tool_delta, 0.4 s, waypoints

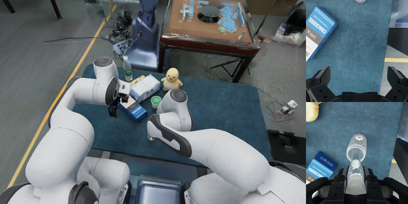R 45 860 438, -21 97 12, -13 10 -99, 20. L -170 786 483, 1 100 0, -9 0 -100, 85. Camera 1098, 2 83 56, 100 -3 0

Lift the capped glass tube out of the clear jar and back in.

R488473405500501500481
